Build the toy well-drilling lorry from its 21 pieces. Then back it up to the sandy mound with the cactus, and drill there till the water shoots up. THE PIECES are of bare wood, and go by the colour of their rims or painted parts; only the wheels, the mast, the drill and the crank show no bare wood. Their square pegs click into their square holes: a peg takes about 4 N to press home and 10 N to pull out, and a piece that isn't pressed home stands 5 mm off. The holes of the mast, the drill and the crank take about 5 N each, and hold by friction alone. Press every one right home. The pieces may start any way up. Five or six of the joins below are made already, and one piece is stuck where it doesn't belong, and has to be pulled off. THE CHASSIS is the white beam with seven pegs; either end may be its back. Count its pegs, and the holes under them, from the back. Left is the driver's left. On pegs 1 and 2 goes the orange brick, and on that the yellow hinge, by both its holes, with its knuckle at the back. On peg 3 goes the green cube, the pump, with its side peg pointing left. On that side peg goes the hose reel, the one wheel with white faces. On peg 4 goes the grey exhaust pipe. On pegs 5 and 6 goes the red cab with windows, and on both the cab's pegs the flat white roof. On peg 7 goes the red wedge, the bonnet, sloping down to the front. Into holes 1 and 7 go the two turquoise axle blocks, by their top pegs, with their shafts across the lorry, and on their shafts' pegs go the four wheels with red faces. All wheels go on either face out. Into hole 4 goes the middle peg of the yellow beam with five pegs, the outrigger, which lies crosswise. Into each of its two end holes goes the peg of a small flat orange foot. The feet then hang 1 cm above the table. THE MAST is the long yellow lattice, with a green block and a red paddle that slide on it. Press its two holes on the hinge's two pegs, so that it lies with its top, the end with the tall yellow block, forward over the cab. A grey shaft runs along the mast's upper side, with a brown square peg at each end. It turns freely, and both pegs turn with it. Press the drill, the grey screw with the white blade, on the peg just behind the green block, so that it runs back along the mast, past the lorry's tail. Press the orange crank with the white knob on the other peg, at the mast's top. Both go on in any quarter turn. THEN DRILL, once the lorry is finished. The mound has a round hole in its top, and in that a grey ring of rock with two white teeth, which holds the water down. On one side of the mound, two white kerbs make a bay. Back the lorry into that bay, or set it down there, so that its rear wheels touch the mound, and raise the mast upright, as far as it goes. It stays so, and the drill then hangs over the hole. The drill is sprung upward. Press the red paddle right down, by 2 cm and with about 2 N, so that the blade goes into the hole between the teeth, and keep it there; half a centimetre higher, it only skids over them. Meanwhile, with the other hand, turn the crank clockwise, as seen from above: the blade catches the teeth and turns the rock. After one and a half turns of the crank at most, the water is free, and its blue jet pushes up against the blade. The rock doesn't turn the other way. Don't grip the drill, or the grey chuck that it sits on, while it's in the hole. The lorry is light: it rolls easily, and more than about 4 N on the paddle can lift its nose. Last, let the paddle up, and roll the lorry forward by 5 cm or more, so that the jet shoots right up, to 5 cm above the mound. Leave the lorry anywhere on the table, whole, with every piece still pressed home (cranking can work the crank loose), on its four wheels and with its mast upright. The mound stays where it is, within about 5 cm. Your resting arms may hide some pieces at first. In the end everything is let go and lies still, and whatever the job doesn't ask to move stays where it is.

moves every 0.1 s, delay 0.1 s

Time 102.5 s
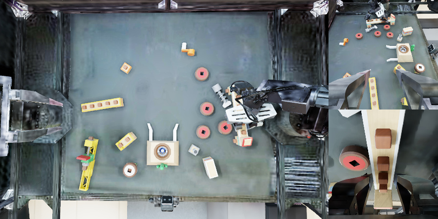C588 R565665238507587451401501488031 L437601250578562497504500600043

R493450504501495502490
R487453511503487504490
R483461518505479506490
R479473522507475507490
R476481522507473507490
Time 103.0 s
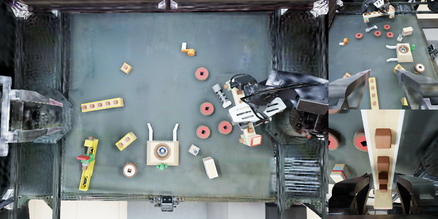C588 R562648242512589456404498472031 L437601250578562497504500600043

R474490522506473507490
R473494523506473508490
R472496523505473507490
R471497523505473507490
R470498523505473506490
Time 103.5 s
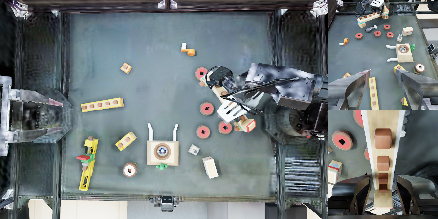C588 R552646252519593469424494435031 L437601250578562497504500600043

R470498523506473506490
R469499523506473505490
R469498523505473505490
R468499523505473504490
R468499522505472504490
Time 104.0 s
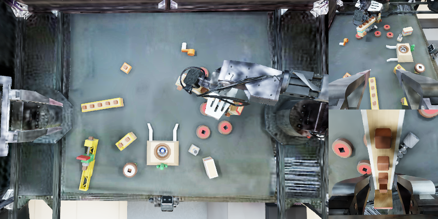C588 R541648262524596484458495409031 L437601250578562497504500600043

R468499522505472503490
R468499522505473502490
R467499521505473501490
R467499521505473501490
R467498521504472501490
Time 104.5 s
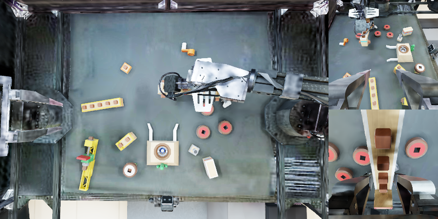C588 R530650272527596500499500400031 L437601250578562497504500600043

R467498521504472501490
R467499521505473500490
R466498520505473499490
R466498518505473498490
R466497518505473498490
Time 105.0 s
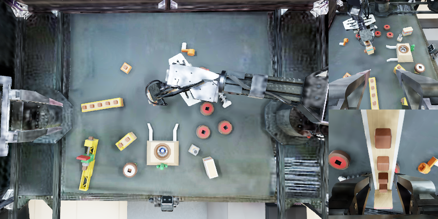C588 R517653281528595516541503409031 L437601250578562497504500600043

R466498518505474497490
R467498518505474496490
R467497517505474496490
R468496515505475495490
R472499512505479496490
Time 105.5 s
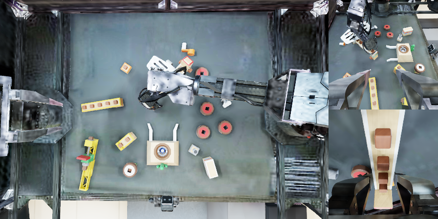C588 R505657289528590532574500433031 L437601250578562497504500600043

R477502510504483497490
R484506506503489500490
R489508503502495502490
R492502500501498503490
R495495499501499503490
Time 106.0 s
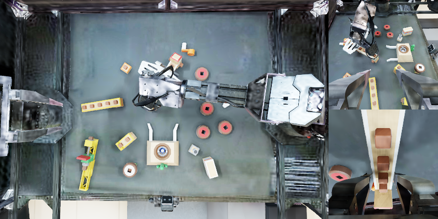C588 R499664293528588540585497448031 L437601250578562497504500600043

R496491500
R497491499
R496490498
R497491499
R497491498
R497491499
R497490499
R497490499
R497490499
R497490499
R497490500
R497491499
R497490499
R494490499502500503490
R492490500502499504490
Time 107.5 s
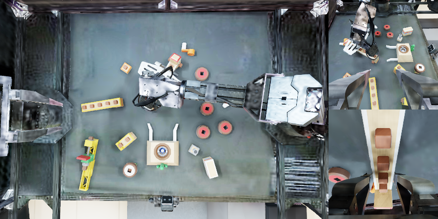C588 R499665293527588540586497448031 L437601250578562497504500600043

R491492500502499504490
R493493499502500504490
R493494499501500504490
R494496499501500503490
R495494499501500503490
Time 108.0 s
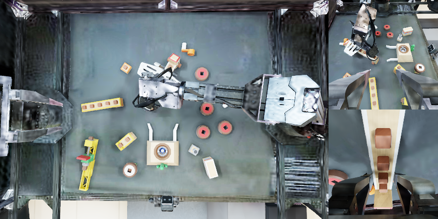C588 R498666293526587541586499449031 L437601250578562497504500600043

R496493499501500503490
R495492499501500503490
R496493499
R497493499
R496492499
R496492498
R496493498
R497492499
R496493499
R496493499
R497493499
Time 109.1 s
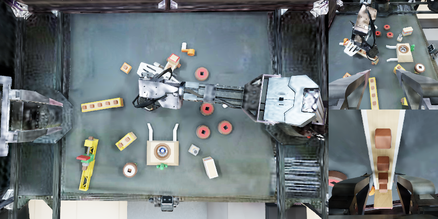C588 R498666293525587541586500448031 L437601250578562497504500600043

R497493499
R497492499
R496493499
R498497499500500501490
R500500499500500500490
R499499500500500500514
R500499499500500500514
R499499499500500501512
R498496499
R499495499
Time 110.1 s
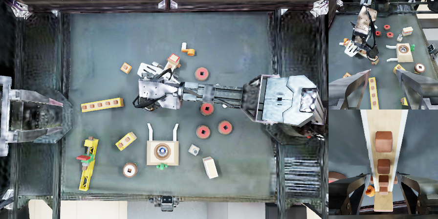C588 R498667293526587541586499449043 L437601250578562497504500600043

R499495499
R499495500
R499495499
R499495499
R497482497
R495470494
R497448487500503508500 L505505497496497505508
R497429480499505517500 L511509494493495510508
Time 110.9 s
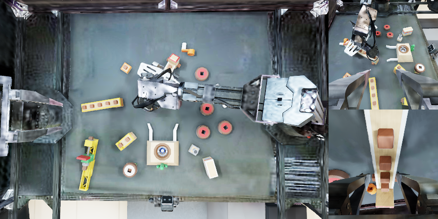C588 R498664292527587541585498447043 L437602250578563497503501600045

R505419474498509524500 L521516486489490518505
R513421472497511526500 L528519481487485523500
R522425471495512528500 L531525474490481526500
R527428470494512529500 L533527472493478526500
R534433468492513529500 L531530467498475524500
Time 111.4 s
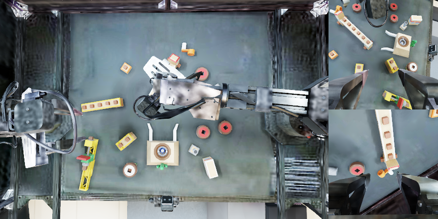C588 R503635281503593535572523434043 L447611242555584500476516596051

R539438468491513529500 L530533466502473521500
R544445467489513529500 L527536461507472517500
R547450466487513529500 L525537459511472513500
R550459467485513528500 L520539456515472507500
R552466468484513527500 L517542455518473503500
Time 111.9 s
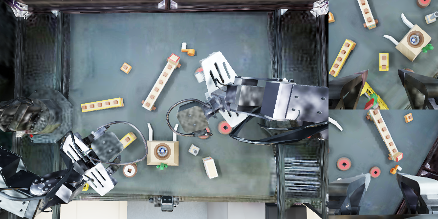C588 R522610268469592525542537417043 L459629226522595523433498574051

R552475470483513526500 L511544454521474497500
R552481470481512525500 L507546454522475493500
R549488472480511524500 L502546455523478487500
R547495474479510523500 L497545456523481483500
R540500478481508519500 L495539463521485481500
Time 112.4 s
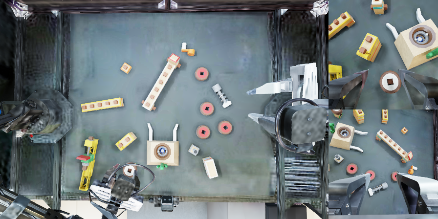C588 R546600255438577511511523403043 L462653206512581558408486537051

R533504480482507516500 L493533468518489480500
R522506485486505511500 L497523485511494486500
R515507489489503508500 L501517499505498493500
R506506494494501504500 L504504505501500496500
R500504497497501501500 L504496506
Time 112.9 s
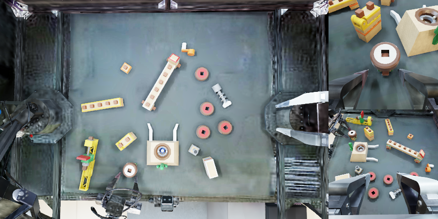C588 R559600248422563502499502400043 L460670196517565574403498525051

R497504499 L502492505
R496503499 L501491505
R496503500 L500490504
R496502500 L501490505
R496502500 L501490505
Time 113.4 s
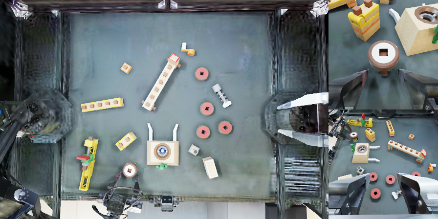C588 R559601247422562501498500400043 L461671196518565574403499525051

R495503500 L501490505
R495503500 L500490504
R496503500 L501490505
R495503500 L501490505
R496502500 L501490505
R496502500 L501490505
R496502500 L501490505
R496502500 L501490505
R496502500 L502493509
R496502500 L503497513501498498500
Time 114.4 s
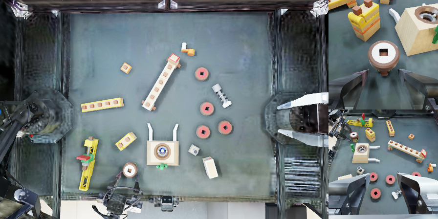C588 R559601247422562501498500400043 L461671196518565574403499525051

R495503500 L504499516502498498500
R496502500 L504500517502498498500
R497502500 L503497513
R497501500 L502494508
R497501500 L501493504501500498487
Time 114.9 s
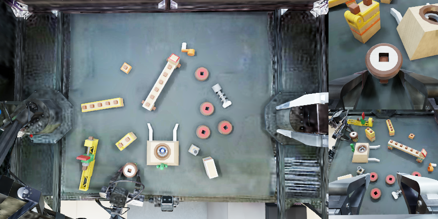C588 R559601247422563501498500400043 L462674200518564574403499524051

R497502500 L501494503501500498487
R497501500 L501493502500500499460
R498502500 L500493502500500499461
L500493502500499499471
L500493502500499499471
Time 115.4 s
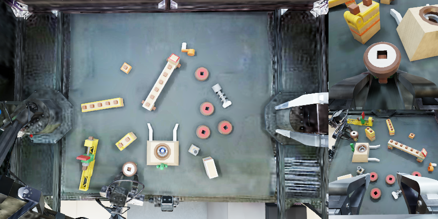C588 R559601247422563501498500400043 L462674201518564575403500524030

L500493502500499499471
L500493502
L500493502
L499493502
L500493502
L500493502
L500493502
L500493502
L500493502
L500494502
L500493502
L500494502
L500493502
L500493502
L500484502499499500490
L500476502498499502490
L503471510488495508490
L506468515478491513490
L511467520470488514490
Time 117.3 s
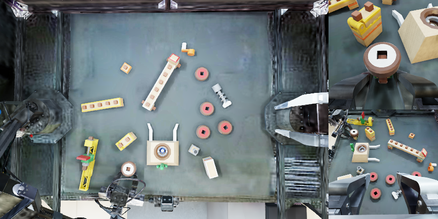C588 R558601247422563502498500400043 L461670202511570571403494522030

L511467520466488513490
L513464515463490507490
L514461511461491504490
L518461514462489498490
L521463519463487495490
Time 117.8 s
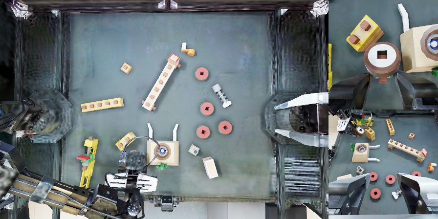C588 R558601247422563502498500400043 L467659209488596527402485512030

L525471528466481492490
L526478536469477491490
L525486543473472491490
L524490547476470491490
L524491551479468490490
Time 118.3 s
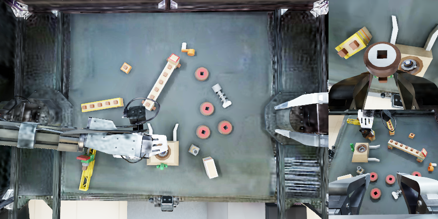C588 R558601247422563502498500400043 L478652224497597478401494484030

L523490555480467488490
L521487560483466487490
L518487564485465486490
L514486567487466486490
L510486569489467487490
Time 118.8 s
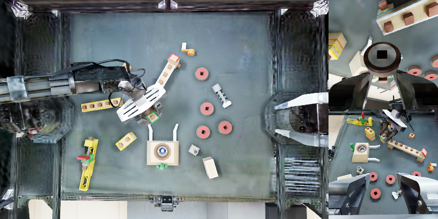C588 R558601247422563502498500400043 L487651251529587460421498439030

L505490562491470488490
L502492555494474489490
L501502531496484493490
L501511513498493496490
L501509501
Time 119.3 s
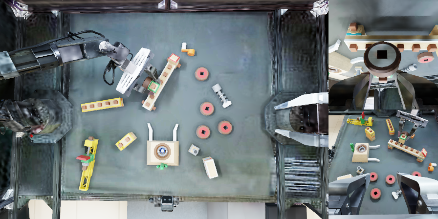C588 R558601247422563502498500400043 L488651274553578467448499415030

L501505499
L501500498
L501499499
L501499499
L501499498
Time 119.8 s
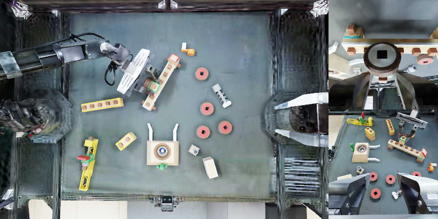C588 R558601247422563502498500400043 L488653274554577467449499414030

L501498498
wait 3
L501498500
hold
hold
L502502500502501501490
L504506499503502503490
L504505499503502503490
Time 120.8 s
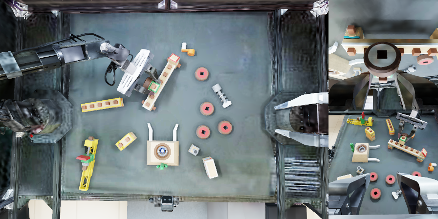C588 R558601247422563502498500400043 L488654274554578467449499414030

L505500499
L505498500
L504498501
L504498501
L505498501
L504498500
L503499500
L504497500
L504497500
L503498499
L504497500
L504497500
L504497500
L504496500
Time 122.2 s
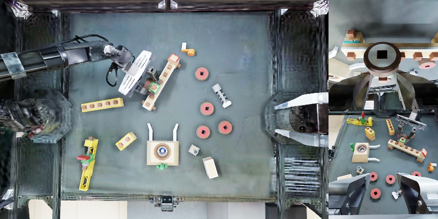C588 R558601247422563502498500400043 L488656274551580468448500415030

L504497500
L504497500
L504497500
L504496500
L503498500
L503499500
L504498500
L505499500
L505499499
L505498500
L503498500
L502498500
L500499500
hold
L501498501
hold
L500498500
hold
L501498501
hold
L500500500500500501490
L500501500
L500503500
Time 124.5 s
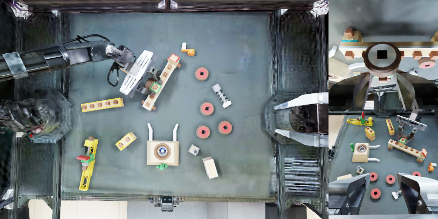C588 R558601247422563501498500400043 L489656274551580468447500415030

L501503500
L501503500
L500505500
L500506500501501501490
L498507501
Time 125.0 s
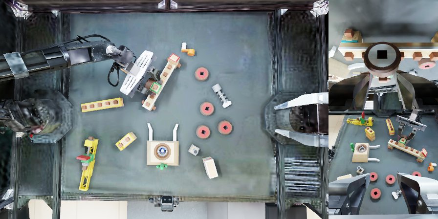C588 R558601247422563501498500400043 L489656274551580468448500415030

L497507500501501502490
L497507500501501503490
L497506499
L498505498
L498505498
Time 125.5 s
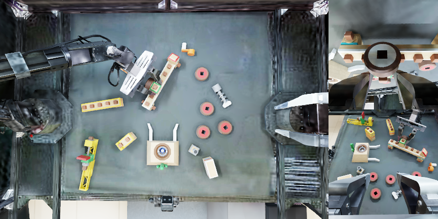C588 R558601247422563501498500400043 L489657274550581469447500415030

L498505499
L498505499
L498504499
L498505499
L498505499
L498504498
L498504499
L498504499
L498504499
L498505499
L495510500501502502490
L493514499501502503490
L490519499501502505490
L487522500502503506490
L487519498502502507490
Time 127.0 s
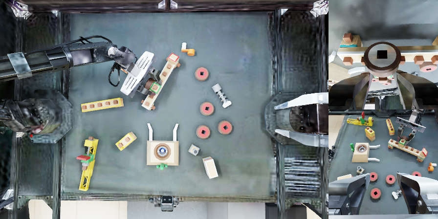C588 R558601247422563501498500400043 L489659274549581469446500416030

L488517497503502508490
L489517497503502505490
L493516499503503501490
L489517500499503503490
L486517503496502507490
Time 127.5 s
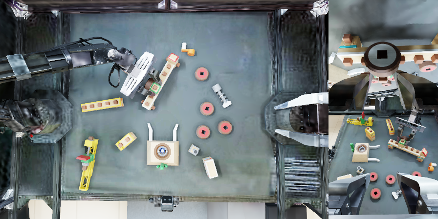C588 R558601247422563501498500400043 L489659274549582471446503416030

L489517503497502505490
L492516503499502501490
L491516501501501502490
L490516499502500505490
L495509500501499504490
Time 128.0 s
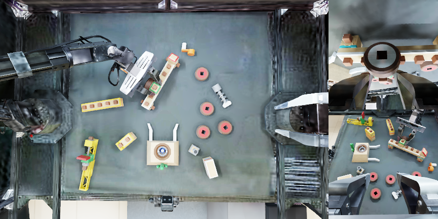C588 R558601247422563501498500400043 L489659274550581468445501417031

L498505499499499502490
L500501499499499501490
L501497499498498500490
L501498499
hold
hold
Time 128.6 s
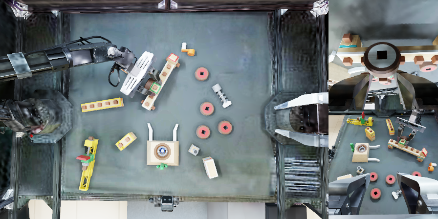C588 R558601247422563501498500400043 L489659274550581469446500416030

hold
L500499500500500500514
L500499500500499500514
L500499499500500500512
hold
hold
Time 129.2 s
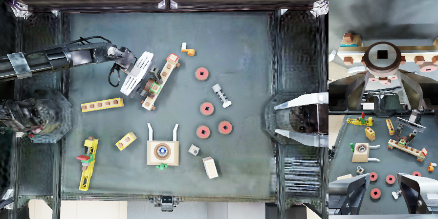C588 R558601247422563501498500400043 L489659274550581469447500415043

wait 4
L496489503
L492480504
L484476509498500496518
L477477515496499493518
L473490518493497490510
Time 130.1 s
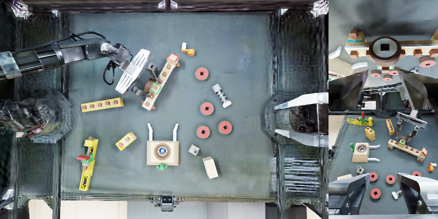C588 R558602247422563501498500400043 L486653275551579467446500416054

L475501516493495489500
L488511507495496492500
L498517500497497497500
L502514496
L500512495
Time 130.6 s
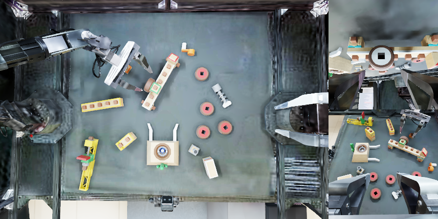C588 R558602247422563501498500400043 L480653280562570465449502414060

L500507496
L499507497
L499507496
L499507496
L499507496
L499506496
L499506496
L499507496
L498507497
L499506496
L499506496
L500512495
L502517493
L503522492498501502500
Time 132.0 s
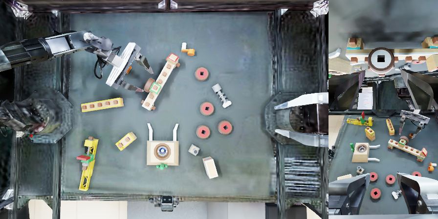C588 R558602247422563501498500400043 L480655280562570465450502414060

L504521491497501502500
L502522492497500502500
L502521492
L501517493
L500511494
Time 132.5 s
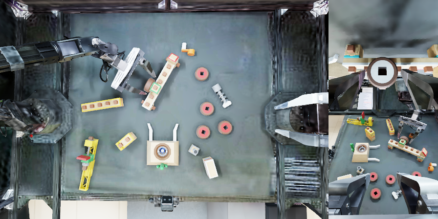C588 R558602247422563501498500400043 L482661278562570464450500414060

L499506496
L498505497
L498505496499501502460
L498505498499500502460
L499505498499500501460
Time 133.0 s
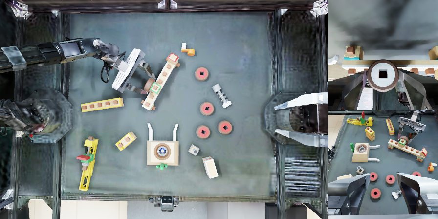C588 R558602247422563501498500400043 L482662278562570464450500414048

L499504497499501501460
L499504497499501501460
L499505497
L499504497
L498504497
L499505497
L499504497
L499504497
L499504497
L499504497
L499504497
L499504498
L498504498
L499504498
L499504498
L499503498
L499491499501501500490
L499480501
L499475509510503498490
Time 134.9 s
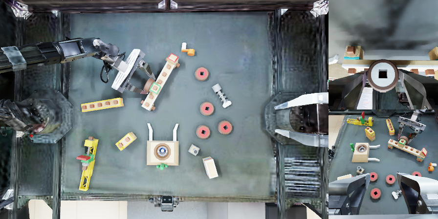C588 R558602247422563501498500400043 L482661277561570463450499414048

L500473518520506495490
L501475526527508493490
L502476528529509493490
L503475528529510493490
L504474529529510494490
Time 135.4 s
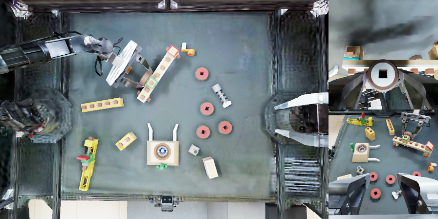C588 R558602247422563501498500400043 L480655284560577478441524423048

L504472529530509494490
L504470529530509493490
L504467529530510493490
L504465529530510494490
L505463529531509494490
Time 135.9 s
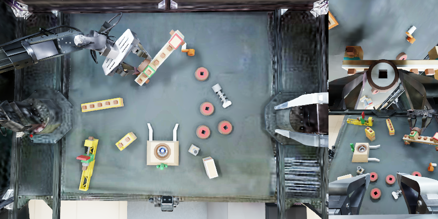C588 R558602247422563501498500400043 L479648295563578499433554449048

L505462529531509494490
L505462526531509495490
L506463525531509496490
L506463523531510497490
L507464520531511497490
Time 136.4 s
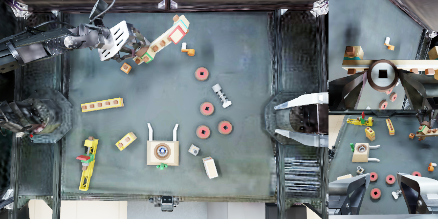C588 R558602247422563501498500400043 L479639304566572521430569485048

L508467518531511498490
L509468516531511498490
L510473511531513500490
L510477508530513501490
L511485503529514502490
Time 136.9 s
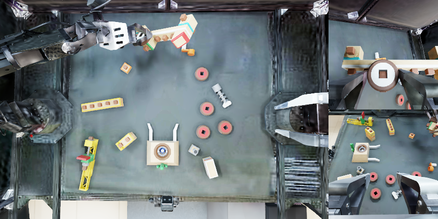C588 R558602247422563501498500400043 L482631310571561536430566526048

L512492499528515503490
L514502494526516505490
L516510491525516506490
L518522484523518507490
L518528479522519508490
